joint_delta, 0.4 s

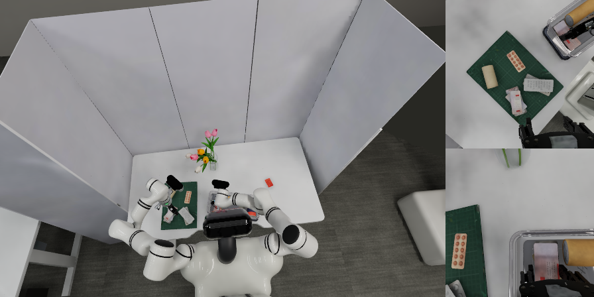R joints 68 129 -142 -40 -134 -55 263, 333 33 41, 20 9 -98, -22 -97 -13, 49. L joints -31 -84 101 103 120 108 -172, 276 280 217, -1 0 -100, -73 -68 0, 61. Camera -110 15 1469, 50 -3 -86, -11 -99 -2

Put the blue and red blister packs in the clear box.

R500462502416498449533499
